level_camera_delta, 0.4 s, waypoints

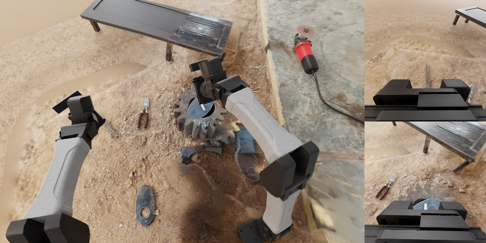R 76 594 397, -23 77 59, 93 1 36, 20. L -368 627 310, -50 63 59, 72 -6 69, 23. Camera 764, -1 90 44, 100 1 0

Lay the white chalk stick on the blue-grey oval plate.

R520415455512500506501 L500500500499500500501
